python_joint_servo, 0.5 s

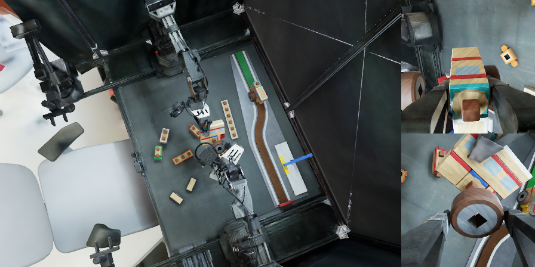R joints -5 -22 23 3 45 -42, 23 -77 275, 2 68 -73, 79 43 43, 51. L joints 4 -9 19 -18 35 108, -1 5 248, -14 -72 -68, 1 68 -73, 31. Camera -107 -197 1349, 8 18 -98, 93 -37 1
right.servo_j([-0.084, -0.387, 0.400, 0.045, 0.784, -0.730])
right.gripper.move(0.051)
left.servo_j([0.076, -0.159, 0.337, -0.322, 0.609, 1.886])
left.gripper.move(0.031)

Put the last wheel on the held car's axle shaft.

right.servo_j([-0.081, -0.367, 0.404, 0.051, 0.757, -0.719])
right.gripper.move(0.010)
left.gripper.move(0.000)
